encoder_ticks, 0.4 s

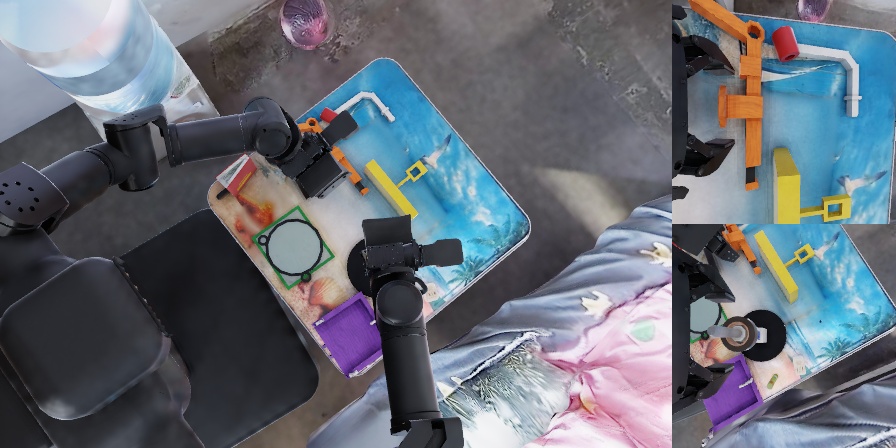R joints -68 -44 95 -99 -161 0 -72, 440 -154 188, 2 1 -100, -52 -86 -2, 76. L joints -32 15 -43 -60 79 53 45, 490 112 21, 27 -4 -96, -1 -100 4, 82. Camera 313 -153 1497, 7 9 -99, 78 -62 0
1272,1542,3130,918,220,2052,1233,76,1681,2224,1563,1363,2942,2656,2559,82

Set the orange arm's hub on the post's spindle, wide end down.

1272,1542,3130,918,220,2052,1233,76,1680,2224,1562,1365,2941,2656,2559,40
